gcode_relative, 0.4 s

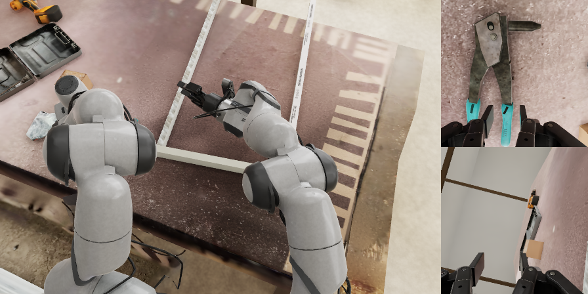R 756 228 193, 44 90 0, 21 -10 -97, 50. L 606 534 91, 24 11 -97, 30 94 18, 37. Camera -115 -31 1220, 53 7 -85, 14 -99 0

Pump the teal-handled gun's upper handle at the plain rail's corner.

M2
